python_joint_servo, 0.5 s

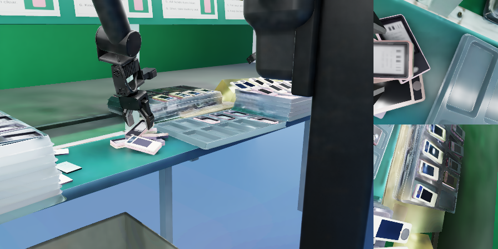R joints 23 -9 -26 -151 12 70 50, 358 -337 232, 79 20 -58, 25 -97 1, 107. L joints 73 127 26 -110 63 19 -9, 359 264 59, 10 -29 -95, -95 -30 0, 69. Camera -628 980 384, 70 -66 -26, -69 -73 0
right.servo_j([0.403, -0.156, -0.453, -2.641, 0.201, 1.226, 0.875])
right.gripper.move(0.107)
left.servo_j([1.277, 2.224, 0.449, -1.913, 1.101, 0.333, -0.163])
left.gripper.move(0.069)

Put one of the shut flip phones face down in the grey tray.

left.servo_j([1.307, 2.240, 0.462, -1.894, 1.107, 0.323, -0.152])
